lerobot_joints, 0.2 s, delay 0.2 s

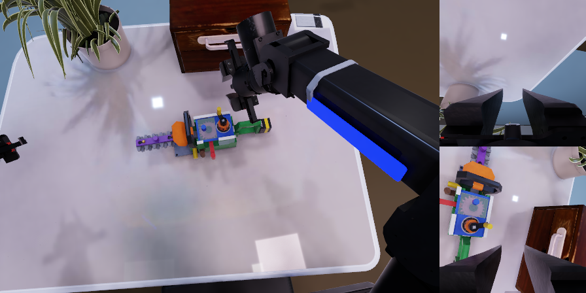R joints 15 115 95 -32 -9 93, 500 -93 270, 44 33 -84, 84 17 51, 30. L joints 24 115 74 -11 9 6, 456 460 214, 52 16 -84, -25 97 4, 30. Camera 206 -40 759, 30 -3 -95, -16 -99 -2
{"right_j1.pos": 15.3, "right_j2.pos": 115.0, "right_j3.pos": 95.3, "right_j4.pos": -32.4, "right_j5.pos": -9.3, "right_j6.pos": 92.6, "right_grip.pos": 34, "left_j1.pos": 23.9, "left_j2.pos": 114.8, "left_j3.pos": 73.9, "left_j4.pos": -11.2, "left_j5.pos": 8.9, "left_j6.pos": 6.3, "left_grip.pos": 33}

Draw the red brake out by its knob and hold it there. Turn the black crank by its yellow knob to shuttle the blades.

{"right_j1.pos": 15.3, "right_j2.pos": 115.0, "right_j3.pos": 95.3, "right_j4.pos": -32.4, "right_j5.pos": -9.3, "right_j6.pos": 92.6, "right_grip.pos": 33, "left_j1.pos": 24.0, "left_j2.pos": 114.6, "left_j3.pos": 74.0, "left_j4.pos": -10.7, "left_j5.pos": 8.6, "left_j6.pos": 6.1, "left_grip.pos": 33}
